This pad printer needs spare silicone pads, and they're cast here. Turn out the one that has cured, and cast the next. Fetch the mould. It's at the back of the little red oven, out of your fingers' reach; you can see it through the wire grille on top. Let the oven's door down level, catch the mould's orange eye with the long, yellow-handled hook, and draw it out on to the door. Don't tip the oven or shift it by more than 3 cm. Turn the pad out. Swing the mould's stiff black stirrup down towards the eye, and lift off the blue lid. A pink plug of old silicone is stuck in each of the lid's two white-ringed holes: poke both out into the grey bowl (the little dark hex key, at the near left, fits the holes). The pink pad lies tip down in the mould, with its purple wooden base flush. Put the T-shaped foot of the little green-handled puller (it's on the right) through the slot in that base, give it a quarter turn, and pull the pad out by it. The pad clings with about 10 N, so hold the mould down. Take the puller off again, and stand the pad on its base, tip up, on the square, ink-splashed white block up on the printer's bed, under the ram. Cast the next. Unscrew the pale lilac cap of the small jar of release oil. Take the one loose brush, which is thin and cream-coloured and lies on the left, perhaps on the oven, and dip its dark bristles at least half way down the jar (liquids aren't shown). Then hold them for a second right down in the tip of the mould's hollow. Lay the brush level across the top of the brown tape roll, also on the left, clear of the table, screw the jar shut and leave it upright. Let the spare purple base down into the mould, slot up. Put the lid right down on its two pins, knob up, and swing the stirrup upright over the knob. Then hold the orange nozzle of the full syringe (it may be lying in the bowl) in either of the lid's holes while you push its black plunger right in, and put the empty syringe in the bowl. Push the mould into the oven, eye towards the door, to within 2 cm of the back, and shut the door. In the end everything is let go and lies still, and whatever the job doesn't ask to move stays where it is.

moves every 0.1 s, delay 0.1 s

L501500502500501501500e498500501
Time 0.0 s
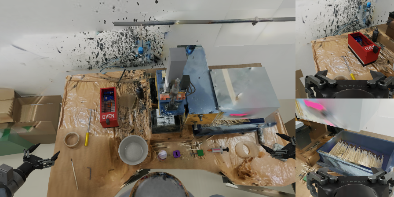C562 R648732320456557569585501553103e632707196 L392734308528559576594499467104e405701169

L504500508501504503500e492499506
L509499516502509505500e483497512
L514499523502513508500e475496520
L518499530503516511500e469494526
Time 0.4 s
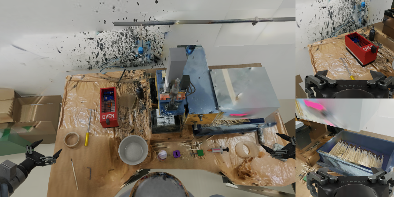C562 R648732320456557569585501553103e632707196 L395734314532559574590507456104e399700174

L524500534504520512500e464492533
L530502536504524514500e462489541
L535504537504527516500e461487548
L541506535504530518500e462484554
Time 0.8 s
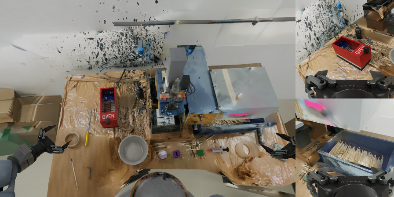C562 R648732320456557569585501553103e632707196 L408734330543562565565528430104e385695191

L544508532504532519500e465480560
L546511528504534520500e470477565
L546515524503535522500e475474569
L544518519503536523500e482472571
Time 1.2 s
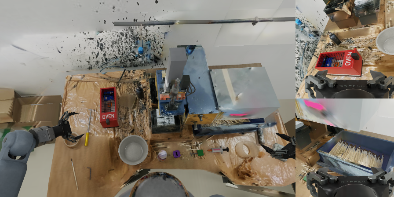C562 R648732320456557569585501553103e632707196 L427738342551573546512546412104e374686218

L541520514503538523500e490470572
L535524509501537523500e497470571
L526523507500536524500e504467569
L519519507501535524500e511467565
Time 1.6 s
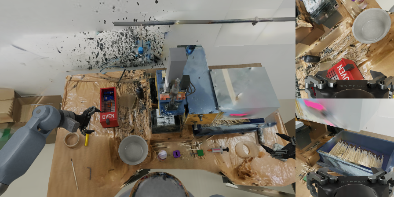C562 R648732320456557569585501553103e632707196 L443747347541588522448543426104e372674247

L513518507501533523500e516470560
L507516506500531522500e520472554
L502512507499528521500e523474548
L499509509499524519500e523477541
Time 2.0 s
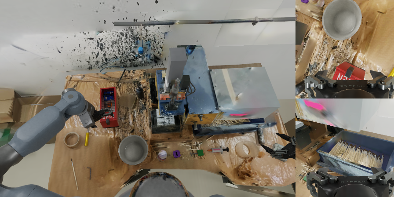C562 R648732320456557569585501553103e632707196 L448753350517598509410520461104e380662270

L498506509500520517500e522481533
L497503508500516514500e519485525
L497501507500512510500e514489518
L497500505500506506500e508493510
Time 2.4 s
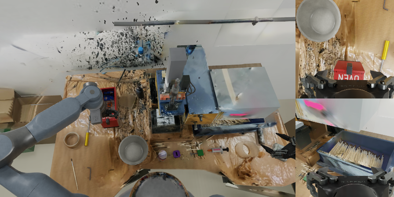C562 R648732320456557569585501553103e632707196 L448754353499600508401501486104e388655281

L498500502e503497503
hold
hold
hold
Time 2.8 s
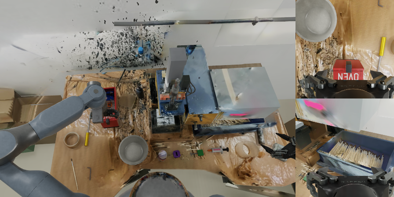C562 R648732320456557569585501553103e632707196 L448754354497600508401498487104e390654283

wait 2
L499507501500500500460
L499512502500500500460
L500515501499500500460
L501510501500500499463
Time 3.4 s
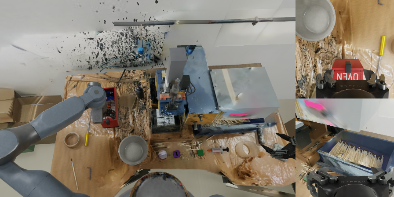C562 R648732320456557569585501553103e632707196 L447758355497600508401498487062e390655284

L501508501500500499474
L500508500500500500487
L500507499
L501507499
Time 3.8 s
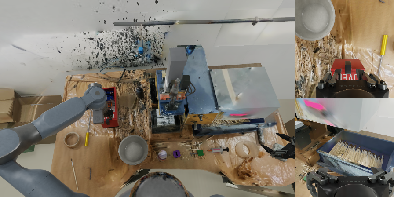C562 R648732320456557569585501553103e632707196 L447760355497600508401498487037e390657285

L501507499
L501507499
L501506499e503497502
L501504499e502496502
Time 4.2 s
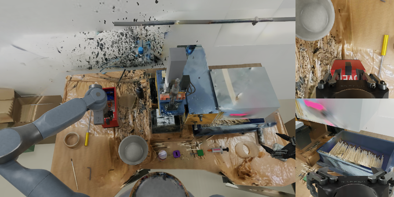C562 R648732320456557569585501553103e632707196 L447763355497600508401498488037e390657285

hold
hold
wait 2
L500500500500500500494
L500500500500500500494
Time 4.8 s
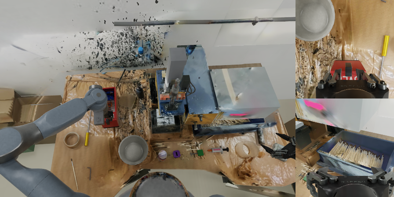C562 R648732320456557569585501553103e632707196 L447763355497600508401498487035e391656286

L500500500500500500488
L500500500500500500488
L500500500500500500488
L500500500500500500488
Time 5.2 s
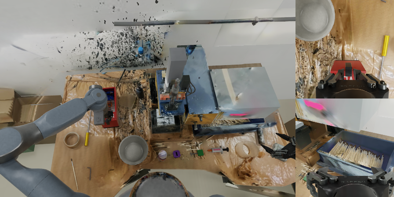C562 R648732320456557569585501553103e632707196 L447763355497600508401498487020e391656286

L500500500500500500489
L500500500500500500491
L500500500500500500494
L500500500500500500495
